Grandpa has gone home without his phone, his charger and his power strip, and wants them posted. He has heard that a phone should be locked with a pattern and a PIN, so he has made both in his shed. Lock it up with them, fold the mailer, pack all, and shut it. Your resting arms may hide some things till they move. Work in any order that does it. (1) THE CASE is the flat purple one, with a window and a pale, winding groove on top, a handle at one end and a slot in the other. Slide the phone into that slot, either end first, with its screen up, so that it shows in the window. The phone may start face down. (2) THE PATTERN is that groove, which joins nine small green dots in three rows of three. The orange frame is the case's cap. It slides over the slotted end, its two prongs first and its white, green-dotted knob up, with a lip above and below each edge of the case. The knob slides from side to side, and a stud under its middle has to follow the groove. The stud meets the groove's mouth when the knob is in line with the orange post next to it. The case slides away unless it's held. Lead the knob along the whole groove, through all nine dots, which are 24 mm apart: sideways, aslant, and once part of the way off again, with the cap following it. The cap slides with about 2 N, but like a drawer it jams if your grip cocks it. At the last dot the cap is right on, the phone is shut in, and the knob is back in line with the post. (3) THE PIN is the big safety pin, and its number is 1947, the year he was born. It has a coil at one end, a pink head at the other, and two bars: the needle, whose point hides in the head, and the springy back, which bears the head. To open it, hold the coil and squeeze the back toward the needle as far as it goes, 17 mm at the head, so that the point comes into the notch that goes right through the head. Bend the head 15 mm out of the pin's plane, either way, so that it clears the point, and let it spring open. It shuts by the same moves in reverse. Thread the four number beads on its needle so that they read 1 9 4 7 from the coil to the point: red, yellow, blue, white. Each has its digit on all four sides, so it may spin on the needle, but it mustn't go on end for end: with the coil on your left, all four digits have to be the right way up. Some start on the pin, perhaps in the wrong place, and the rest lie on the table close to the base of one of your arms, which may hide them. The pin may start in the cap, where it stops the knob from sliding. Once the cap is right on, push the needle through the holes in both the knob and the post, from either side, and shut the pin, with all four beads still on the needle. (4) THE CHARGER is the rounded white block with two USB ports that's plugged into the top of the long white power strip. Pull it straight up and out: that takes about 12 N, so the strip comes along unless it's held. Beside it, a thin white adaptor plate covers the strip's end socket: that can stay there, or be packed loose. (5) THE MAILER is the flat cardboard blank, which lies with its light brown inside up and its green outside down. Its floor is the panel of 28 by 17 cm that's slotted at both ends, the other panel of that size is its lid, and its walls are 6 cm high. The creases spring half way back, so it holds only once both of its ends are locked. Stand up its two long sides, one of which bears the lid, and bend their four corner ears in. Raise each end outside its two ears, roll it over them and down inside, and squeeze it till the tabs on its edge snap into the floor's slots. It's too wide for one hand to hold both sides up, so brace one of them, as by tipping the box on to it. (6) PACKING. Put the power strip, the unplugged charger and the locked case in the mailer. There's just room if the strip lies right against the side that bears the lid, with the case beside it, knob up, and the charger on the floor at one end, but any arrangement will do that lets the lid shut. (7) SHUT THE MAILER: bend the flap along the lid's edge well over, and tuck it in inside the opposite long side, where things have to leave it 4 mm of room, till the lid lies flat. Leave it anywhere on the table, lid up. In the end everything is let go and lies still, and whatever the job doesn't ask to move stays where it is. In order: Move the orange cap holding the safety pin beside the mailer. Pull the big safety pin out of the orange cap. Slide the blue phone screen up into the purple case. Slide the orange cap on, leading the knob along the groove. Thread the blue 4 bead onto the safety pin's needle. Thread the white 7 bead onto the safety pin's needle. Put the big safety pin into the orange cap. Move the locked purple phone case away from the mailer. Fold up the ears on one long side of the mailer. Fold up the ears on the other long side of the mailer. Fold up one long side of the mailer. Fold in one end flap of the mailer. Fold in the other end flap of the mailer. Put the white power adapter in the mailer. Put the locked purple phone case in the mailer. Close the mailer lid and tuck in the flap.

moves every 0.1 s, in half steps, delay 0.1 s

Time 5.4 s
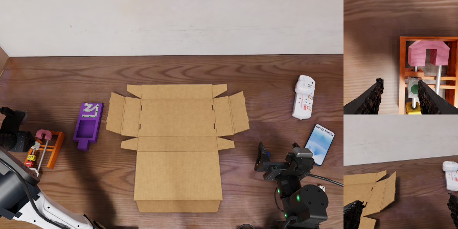C561 R579661314503509600600504497093 L377691331501593536599503490039

L524546482490498490500
L524546482490498490500
L524546482490498490500
L524546482489498491500
L523546481489498491500
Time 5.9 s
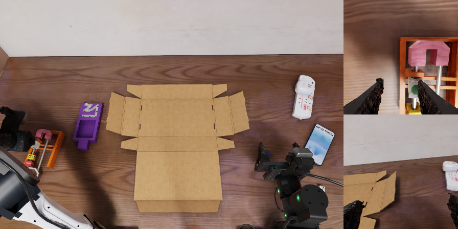C561 R579661314503509600600504497093 L377691331501593537599503490039

L523546481487498489500
L523546481487498489500
L531554475489498491500
L538558470489498491500
L541564465487498489500
L541564465483498487500
L541564465482498486500
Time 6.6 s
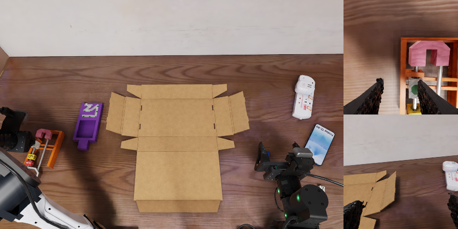C561 R579661314503509600600504497093 L377691331498592540599506490039

L541564465481498484500
L532556472481498484500
L523546481481498484500
L521546482482498486500
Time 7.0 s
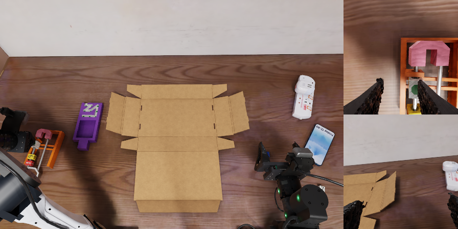C561 R579661314503509600600504497093 L377691331499592539599505490039

L520546483485498489500
L523546481485498489500
L523546481485498489500
L523546481485498489500
L523546481485498489500
L523546481485498489500
L523546481485498489500
L527556476483498487500
